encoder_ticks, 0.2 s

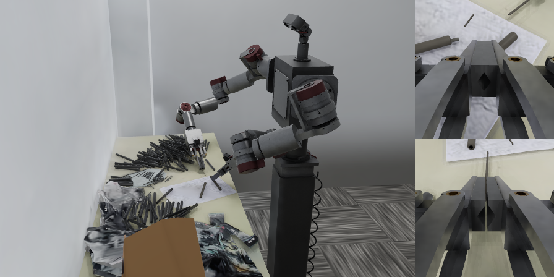R joints 140 -50 -139 -60 115 75 -86, 348 -163 27, -17 77 -61, 98 21 0, 1. L joints 25 100 27 -99 -14 85 -112, 299 -35 28, 59 -39 -70, -55 -84 0, 0. Camera 516 1714 856, -10 -93 -34, -99 11 0
3645,1479,463,1363,3354,2901,1066,1,2332,3187,2354,925,1893,3015,769,0

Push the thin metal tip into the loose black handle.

3632,1488,468,1341,3353,2890,1069,0,2332,3187,2354,925,1893,3015,769,0
